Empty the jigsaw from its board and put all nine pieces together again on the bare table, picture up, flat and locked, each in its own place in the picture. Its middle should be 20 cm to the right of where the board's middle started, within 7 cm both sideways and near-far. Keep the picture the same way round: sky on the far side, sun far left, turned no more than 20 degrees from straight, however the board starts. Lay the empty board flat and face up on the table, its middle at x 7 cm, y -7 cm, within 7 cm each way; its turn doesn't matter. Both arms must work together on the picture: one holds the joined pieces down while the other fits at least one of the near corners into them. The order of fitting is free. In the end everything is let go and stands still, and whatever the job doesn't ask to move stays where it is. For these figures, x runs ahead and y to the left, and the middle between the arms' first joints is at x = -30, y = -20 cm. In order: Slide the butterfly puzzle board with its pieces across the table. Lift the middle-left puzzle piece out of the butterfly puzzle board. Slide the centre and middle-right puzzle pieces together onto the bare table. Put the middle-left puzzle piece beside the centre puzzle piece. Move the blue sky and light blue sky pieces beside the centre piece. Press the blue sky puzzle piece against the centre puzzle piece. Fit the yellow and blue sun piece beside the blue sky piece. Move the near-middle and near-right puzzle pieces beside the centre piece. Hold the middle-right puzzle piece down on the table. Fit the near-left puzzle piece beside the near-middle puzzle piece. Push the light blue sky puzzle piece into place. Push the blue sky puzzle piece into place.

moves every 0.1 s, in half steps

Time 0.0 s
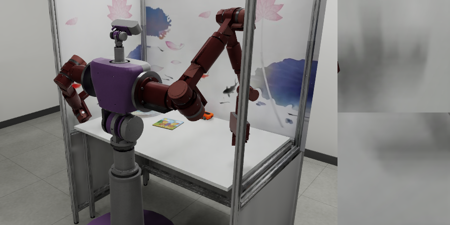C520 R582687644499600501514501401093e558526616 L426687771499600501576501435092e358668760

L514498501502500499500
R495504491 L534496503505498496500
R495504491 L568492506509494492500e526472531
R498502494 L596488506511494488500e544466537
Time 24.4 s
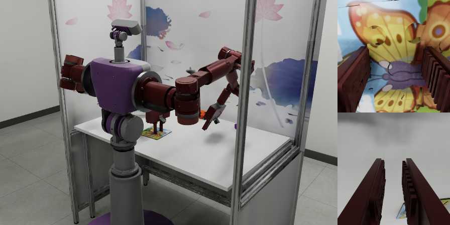C520 R550695730456589510452486413013e567573650 L482705739500600500432500427039e401640775

L503472500
L544482500
L588492496
L614496493
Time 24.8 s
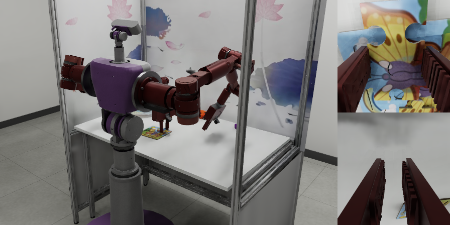C520 R550695730456589510452486413013e567573650 L494702739499600500432499426039e411637772

L627496493500498500500
L629496492
L623496491
L593504490
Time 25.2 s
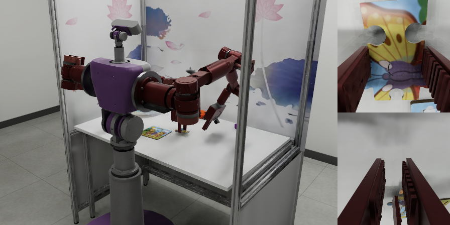C520 R550695730456589510452486413013e567573650 L520702738500600500433499426039e432631760

L566510489
L537516485
L520520486
L508514494
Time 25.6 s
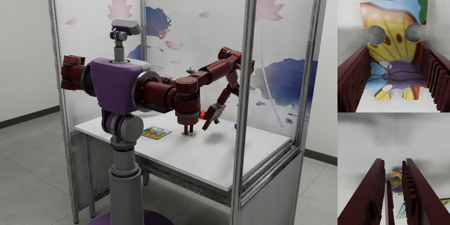C520 R550695730456589510452486413013e567573650 L527706736499600500433499426039e439630754

hold
hold
hold
L500498500500498500514
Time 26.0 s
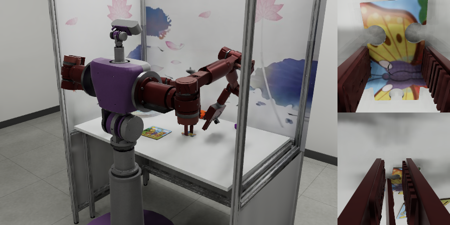C520 R550695730456589510452486413013e567573650 L527706736499600500433499426044e439631753

L500498500500498500509
hold
hold
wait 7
L498488501
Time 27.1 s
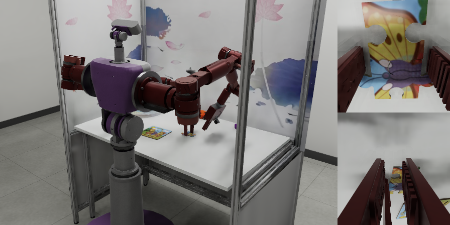C520 R550695730456589510452486413013e567573650 L527706736499600500434499425049e438631754

L496474501
L458480512
L420490523
L395496533500502500500
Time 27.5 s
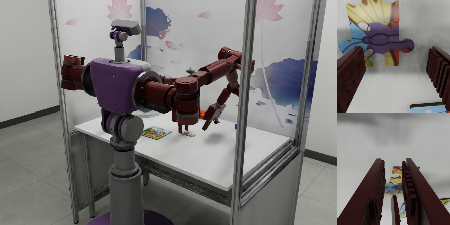C520 R550695730456589510452486413013e567573650 L519702737500600499433499426049e432631760

L380498535
L375496537
L377496537
L377496537500502500500
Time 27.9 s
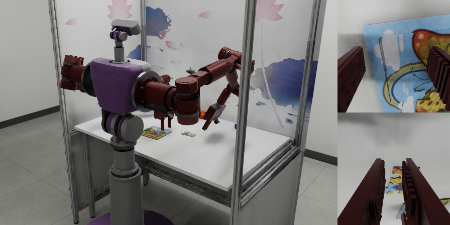C520 R550695730456589510452486413013e567573650 L490701745500600499432499427049e406636774

L375496537
L388498534e389524520
L401500531e400524511
L448514512
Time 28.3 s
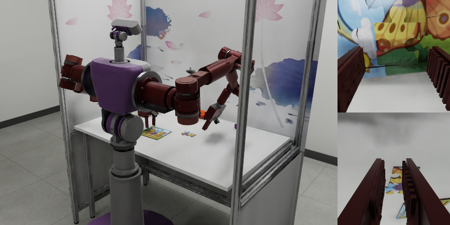C520 R550695730456589510452486413013e567573650 L468700752500600500432500427049e385640779

L492526499
L505516496
hold
hold
